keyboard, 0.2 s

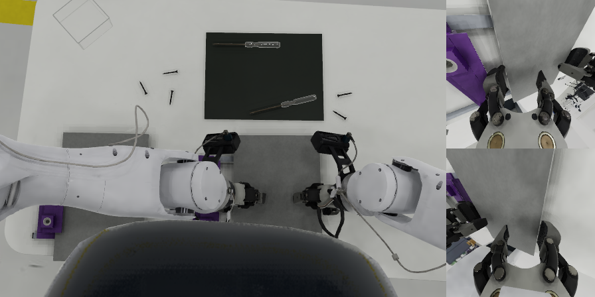R 176 1025 80, -40 91 1, 91 40 -3, 61. L 47 1025 82, 43 90 0, 90 -43 -1, 61. Camera 1062, 0 98 18, 100 0 0

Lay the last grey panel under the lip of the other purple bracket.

R> d6 f1 x1 L> a4 w1 x1
